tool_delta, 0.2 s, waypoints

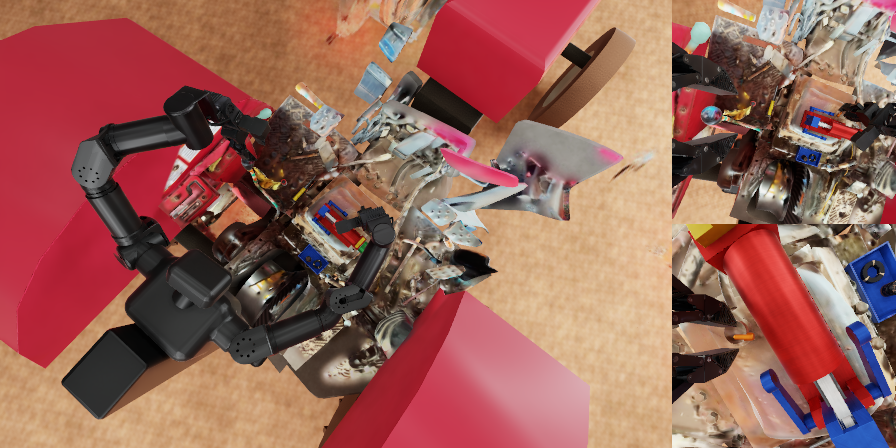R 113 1456 238, -4 99 12, -30 -12 95, 29. L -256 1097 411, 21 97 -13, -42 -3 -91, 52. Camera 1586, 0 99 15, 100 0 0

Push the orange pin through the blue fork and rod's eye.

R501498504500500500471 L501500500500500500501
